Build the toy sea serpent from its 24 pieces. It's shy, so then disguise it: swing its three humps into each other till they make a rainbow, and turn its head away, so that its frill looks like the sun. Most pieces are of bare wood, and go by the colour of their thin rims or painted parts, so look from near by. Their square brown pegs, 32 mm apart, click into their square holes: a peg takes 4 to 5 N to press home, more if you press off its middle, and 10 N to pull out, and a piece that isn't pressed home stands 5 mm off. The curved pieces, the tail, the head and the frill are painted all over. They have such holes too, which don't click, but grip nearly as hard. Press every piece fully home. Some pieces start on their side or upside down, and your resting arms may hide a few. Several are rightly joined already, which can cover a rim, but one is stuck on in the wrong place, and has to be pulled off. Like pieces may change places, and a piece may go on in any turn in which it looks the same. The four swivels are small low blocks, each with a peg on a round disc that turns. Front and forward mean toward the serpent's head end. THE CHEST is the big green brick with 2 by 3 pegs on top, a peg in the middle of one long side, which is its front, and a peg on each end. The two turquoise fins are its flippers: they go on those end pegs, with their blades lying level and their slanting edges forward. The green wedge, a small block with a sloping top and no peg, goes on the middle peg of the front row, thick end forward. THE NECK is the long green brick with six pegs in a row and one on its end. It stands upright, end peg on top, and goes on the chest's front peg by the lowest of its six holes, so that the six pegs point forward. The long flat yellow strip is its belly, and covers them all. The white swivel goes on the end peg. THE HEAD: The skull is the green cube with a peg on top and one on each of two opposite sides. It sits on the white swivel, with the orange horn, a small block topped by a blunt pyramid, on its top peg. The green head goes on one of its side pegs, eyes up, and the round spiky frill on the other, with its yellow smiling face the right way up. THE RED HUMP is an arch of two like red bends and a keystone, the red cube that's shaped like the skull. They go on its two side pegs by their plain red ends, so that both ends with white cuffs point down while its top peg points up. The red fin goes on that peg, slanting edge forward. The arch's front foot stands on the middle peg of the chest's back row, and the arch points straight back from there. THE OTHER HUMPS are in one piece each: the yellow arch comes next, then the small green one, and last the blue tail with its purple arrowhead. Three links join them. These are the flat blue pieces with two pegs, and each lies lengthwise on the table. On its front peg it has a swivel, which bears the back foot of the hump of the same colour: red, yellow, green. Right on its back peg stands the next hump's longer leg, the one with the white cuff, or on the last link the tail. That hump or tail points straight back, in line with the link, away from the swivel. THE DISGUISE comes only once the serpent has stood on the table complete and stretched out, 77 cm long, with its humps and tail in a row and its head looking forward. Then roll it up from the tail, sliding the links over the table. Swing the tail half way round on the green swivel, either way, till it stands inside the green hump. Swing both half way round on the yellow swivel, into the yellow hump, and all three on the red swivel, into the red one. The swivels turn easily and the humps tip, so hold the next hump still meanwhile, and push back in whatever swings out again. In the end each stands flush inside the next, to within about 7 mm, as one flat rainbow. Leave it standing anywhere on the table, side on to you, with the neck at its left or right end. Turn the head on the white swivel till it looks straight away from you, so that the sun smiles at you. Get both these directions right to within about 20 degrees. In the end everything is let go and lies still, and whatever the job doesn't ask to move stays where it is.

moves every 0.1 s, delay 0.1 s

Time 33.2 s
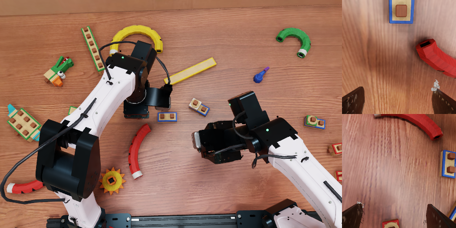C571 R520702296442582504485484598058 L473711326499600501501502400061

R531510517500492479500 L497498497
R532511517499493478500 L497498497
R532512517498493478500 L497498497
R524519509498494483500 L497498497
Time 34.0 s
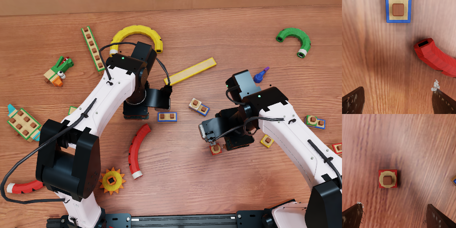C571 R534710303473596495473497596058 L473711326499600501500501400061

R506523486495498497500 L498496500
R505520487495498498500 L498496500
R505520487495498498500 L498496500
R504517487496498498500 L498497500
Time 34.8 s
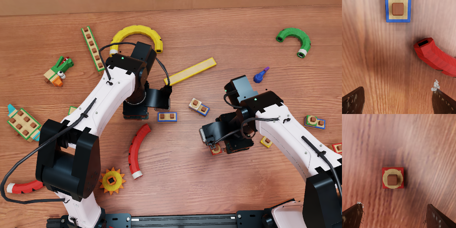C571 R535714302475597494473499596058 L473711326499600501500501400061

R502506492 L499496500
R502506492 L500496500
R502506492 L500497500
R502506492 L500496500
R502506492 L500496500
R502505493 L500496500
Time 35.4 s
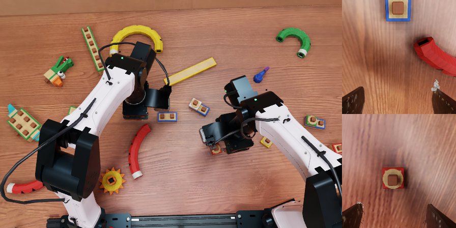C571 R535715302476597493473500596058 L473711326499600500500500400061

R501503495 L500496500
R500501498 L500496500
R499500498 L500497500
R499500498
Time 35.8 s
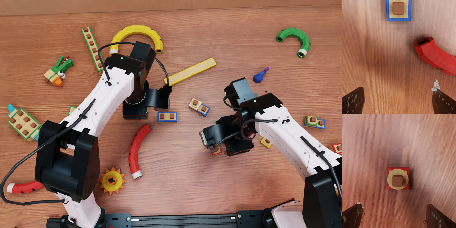C571 R536716301476597492472501596058 L473711326499600501500501400061

hold
hold
hold
hold
hold
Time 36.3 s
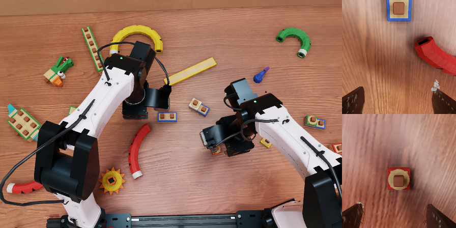C571 R536716300476597492472501596058 L473710326499600501500501400061

hold
hold
hold
hold
hold
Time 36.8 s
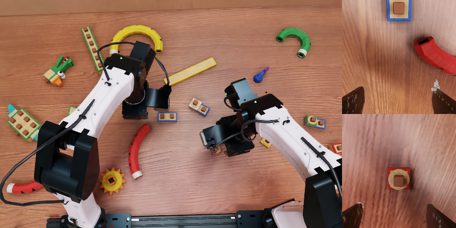C571 R536716300476597492472501596058 L473710326499600501500501400061

hold
R498510498499500500500
R496520497498500500500
R495527495497500499500
R494530493496501498500
R497523492495502498500
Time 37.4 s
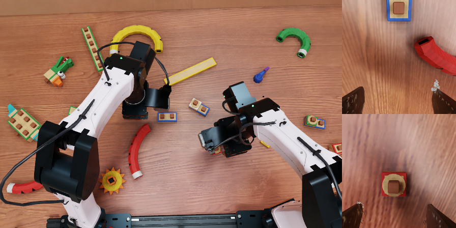C571 R534721301474597495470497595058 L473710326499600501500501400061

R498520493495502498500
R497519495496502498500
R497521494495502498500
R499517493495502498500
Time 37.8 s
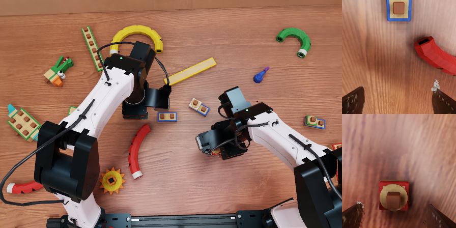C571 R533726300474597495470498596058 L473710326499600501500501400061

R499515495496502498500
R498514496496501498500
R498515495496501498500
R500513494496502498500
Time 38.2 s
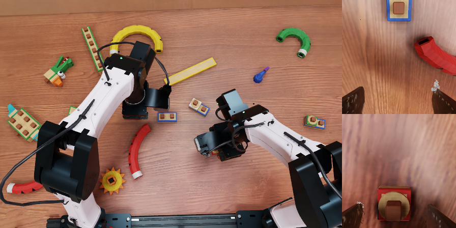C571 R532729300475597494471498596058 L473710326499600501500501400061

R500511495496502498500
R500511496496502498500
R499509497497501499500
R499507497
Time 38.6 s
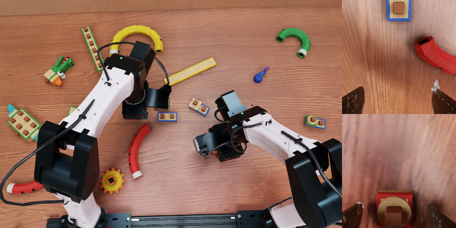C571 R532730300475597494471498596058 L473710326499600501500501400061

R500506497497501499500
R500506497497501499500
R500506497497501499500
R500506497497501498500
R500506497497501498500
R500506497497501498500
R500506497497502498500
R500506497497502498500
R501505498
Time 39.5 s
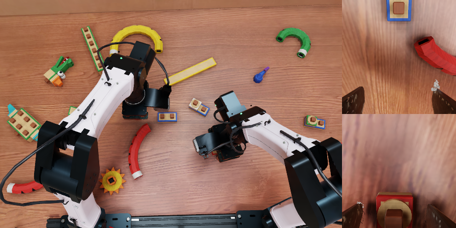C571 R531731300475596494471499596058 L473710326499600501500501400061

R501504499
R501504499
R501504499
R501504499
R501504499
R501503499
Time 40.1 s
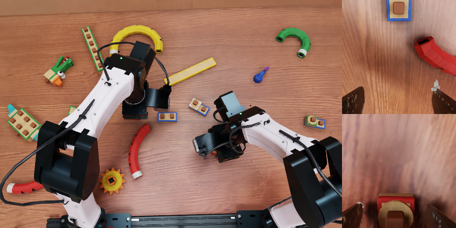C571 R531731299475597493472500596058 L473710326499600501500501400061

hold
hold
hold
R500500501500500500460
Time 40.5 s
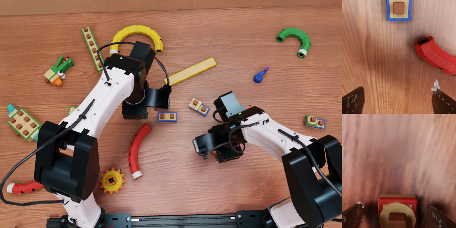C571 R531732299475597492472501596058 L473710326499600501500501400061

R500500501500500500460
R500500501500500500462
R500500501501500500471
R500500501501500500471
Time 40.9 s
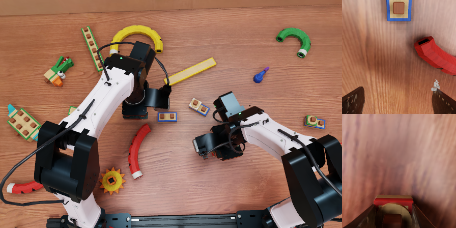C571 R531732299475597492472501596030 L473710326499600501500501400061

R500500501501500500471
hold
hold
hold
hold
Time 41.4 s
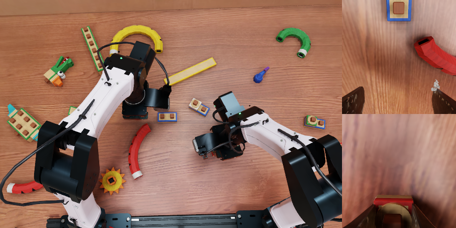C571 R531732299475597492472501596030 L473710326499600501500501400061

hold
R499488504502500501490 L496493496501500499530
R497476508503500501490 L492485492501500499530
R494464514506500503490 L489478490502500499514
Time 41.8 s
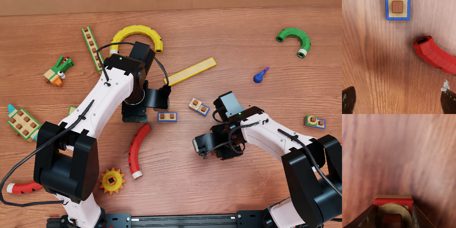C571 R532731299476597491472502596030 L472710325499600501501501400084

R489455524510500505490 L489475491503501499500
R481457528509501504490 L485474486
R476464525505503503490 L481474482
R472469523502505502490 L479472480
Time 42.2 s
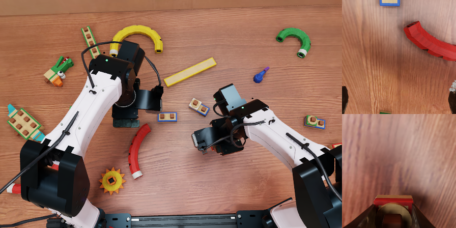C571 R529722302474597495472497596030 L467701320499600503502503400091

R480480517501505501490 L487481487
R478487519500506501490 L488479490502502499500
R474489521500507501490 L486475490502502500500
R467488526500508501490 L482467489504502499500
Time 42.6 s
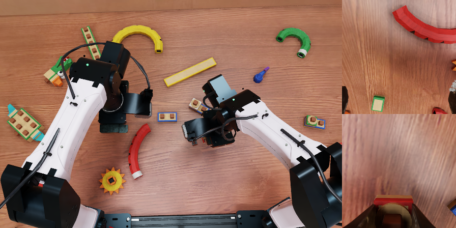C571 R521716307473596497476497597030 L460693313499600502503502400091

R473489522500507501490 L487469496506502499500
R473489523500508501490 L487467497507503499500
R471489524500508501490 L485467493505503500500
R465487527501508501490 L481464489505503500500
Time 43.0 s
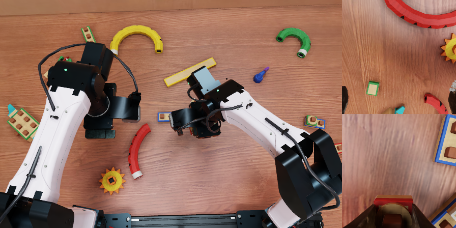C571 R513715312473596497481498598030 L455685309500600504503504400091

R473489521501507501490 L487470495506503500500
R472489522501508501490 L501489498505499496500
R470489524500509501490 L512507498502495493500
R464488528500509502490 L518518494499491491500
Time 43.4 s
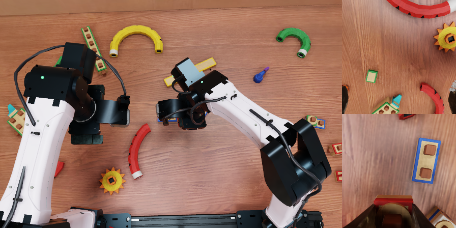C571 R504713318473596499487498599030 L451678305501600507503507400091

R463494528500509501490 L523519495500488489500
R463499528500509501490 L526516497502486488500
R468503524500509501490 L525511498502487488500
R484515512499507499490 L525510498502487488500
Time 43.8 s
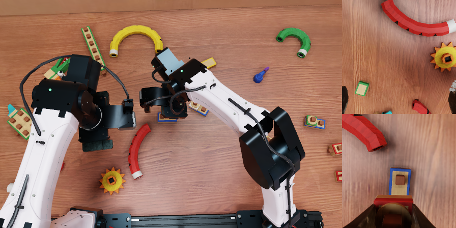C571 R492713326472596500495498600030 L456684303510599510515508401091

R497526503498504498490 L526511499502486488500
R502530500498502498490 L526510498502487488500
R505524496497501497490 L528511497502485487500
R505514497497501498490 L531513497503483485500
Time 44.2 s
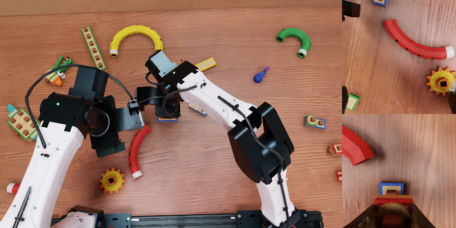C571 R490719328473596501499499600030 L463687302519597516528510404091

R502504500 L533515495502481483500
R501502500 L534516494501480483500
R501502501 L534516493501479482500
R501502501 L533516493500479482500
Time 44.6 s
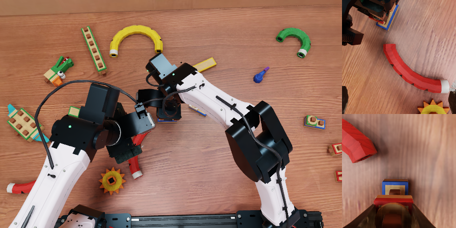C571 R490721327474597500499500600030 L473692302531591528544512411091

R501502501 L531516493499478483500
R501502501 L530516494499478483500
R501502501 L529518494499477484500
R501502500 L526518495499476484500
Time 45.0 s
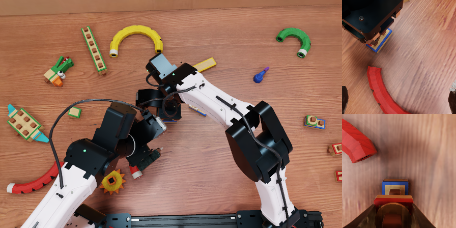C571 R490721327474597500499500600030 L485698300543581540562505422091

R501502500 L524518497499475485500
R501502500 L523518498500474486500
R501502500 L522521499500474487500
R501502500 L519524499500474488500
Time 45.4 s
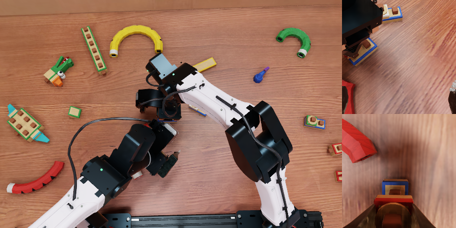C571 R490721327474597500499500600030 L495702297549572548573496432091

R500502500 L508521502498478493500
R500502500 L506520502498479494500
L510514504501480493500
L512514503502482493500
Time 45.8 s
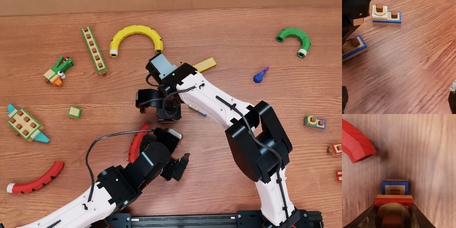C571 R490721327474597500499500600030 L501707296548567557583487445091

L507514503502483494500
L504512503502485495500
L503510503502487497500
L502509503502488498500
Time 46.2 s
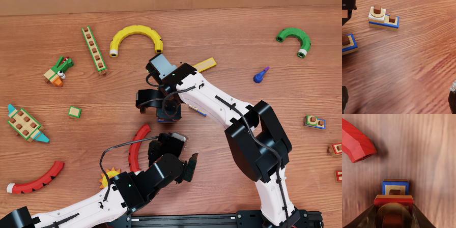C571 R490721327474597500499500600030 L506710296546562564587481455091

L503508503502490498500
L503508502502490497500
L502508502502492498500
L500506502502493499500
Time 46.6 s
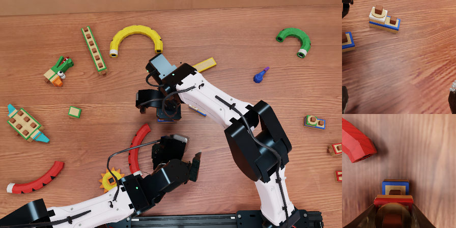C571 R490721327474597499499500600030 L508712296544559568589477462091

L499503502502495501500
L499502502502496501500
L499502502501497501500
L499502502501497501500
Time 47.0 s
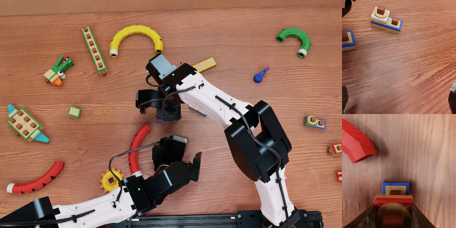C571 R490721327474597499499501600030 L508712296543558569590476464091

L500502501
L500503501
L500503501
L500503501
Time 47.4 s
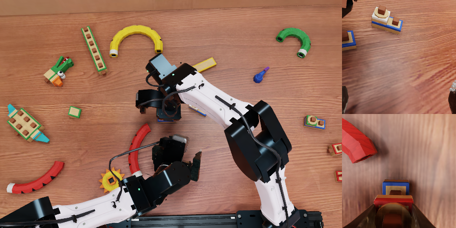C571 R490721327474597499499501600030 L508712296543558569590476465091

L500503501
L500503501
L500501502
L501499502
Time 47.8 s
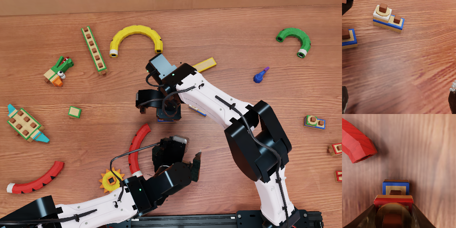C571 R490721327474597499499501600030 L508713296541559570591477465091

L501498502
L502498501
L502498501
R498502500 L502498501
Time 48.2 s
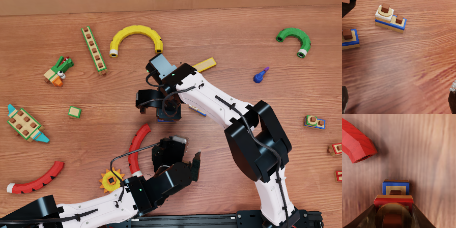C571 R490721327474597499499501600030 L507713296540559570591478466091

R497505500501500499490 L502498501
R497505501 L502498501
R498506501 L502498501
R498507501 L502498501
R498505500 L502499501
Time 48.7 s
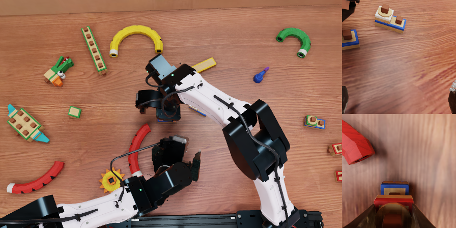C571 R490723327474597499500500600030 L507713296540558571591478466091

R499504498 L502498501
R500503498 L502498500
R500503498 L502498500
R500503498 L502498500
R500503498 L501498501
R500503498 L501498501
R500503498 L501498501
R501503498 L501498501
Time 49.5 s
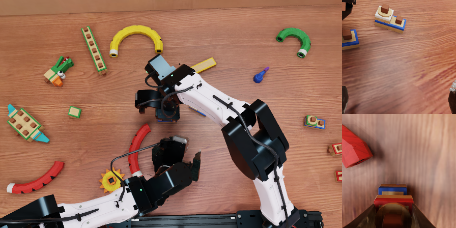C571 R489723327474596500500500600030 L507713296540558571591478466091

R502503499 L502498501
R503503499 L502498500
R503503499 L501498501
R503503499 L501498501
R502503498499500498490 L501498501
R502503496 L501498500
R501503497 L501498500
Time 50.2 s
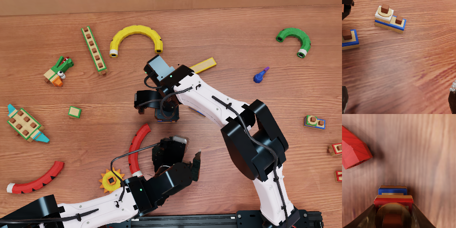C571 R489724327474597500499500600030 L507713296540558571591478466091

R501501497 L501498501
R502501498 L501498501
R502501498 L501498501
R502501498 L502498500
R502501498 L502498500
R502501498 L502498500
R502500498 L501498501
R502501498 L501498501
R501500498 L502498500
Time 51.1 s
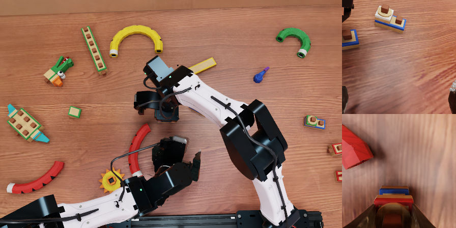C571 R489724327475597500499500600030 L507713296540558571591478466091

L502498500
L501498501
L501498501
L502498500
R501501499 L502498500
R500502500 L501498501
R500503500 L501498501
R500504500 L502498500
R501506499499500499490 L502498500
R501507499 L501498501
R501506499 L501498501
R501506499 L502498500
